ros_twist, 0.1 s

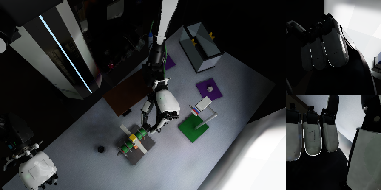R 326 -344 129, 0 10 -99, -100 4 1, 46, tips 39 103 69, 40 33 75, 23 74 8, 39 72 -5, 53 72 -17. L 451 53 175, 8 -99 -7, 94 5 35, 28, tips 30 -99 71, 31 -45 74, 19 -74 9, 32 -73 -5, 47 -73 -20. Camera 541 -50 857, -27 23 -93, 65 76 0

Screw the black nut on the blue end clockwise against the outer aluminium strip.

right_twist: {linear: {x: 0.000, y: 0.000, z: 0.000}, angular: {x: 0.00, y: 0.00, z: 0.00}}
right_gripper: {position: 0.050}
right_thumb: {thumb_x: 0.000, thumb_y: 0.000, thumb_z: 0.000}
right_index: {index_x: 0.000, index_y: 0.000, index_z: 0.000}
right_middle: {middle_x: 0.000, middle_y: 0.000, middle_z: 0.000}
right_ring: {ring_x: 0.000, ring_y: 0.000, ring_z: 0.000}
right_little: {little_x: 0.000, little_y: 0.000, little_z: 0.000}
left_twist: {linear: {x: 0.001, y: -0.002, z: 0.004}, angular: {x: 0.02, y: -1.07, z: 0.01}}
left_gripper: {position: 0.014}
left_thumb: {thumb_x: 0.000, thumb_y: 0.000, thumb_z: 0.000}
left_index: {index_x: 0.000, index_y: 0.000, index_z: 0.000}
left_middle: {middle_x: 0.000, middle_y: 0.000, middle_z: 0.000}
left_ring: {ring_x: 0.000, ring_y: 0.000, ring_z: 0.000}
left_little: {little_x: 0.000, little_y: 0.000, little_z: 0.000}
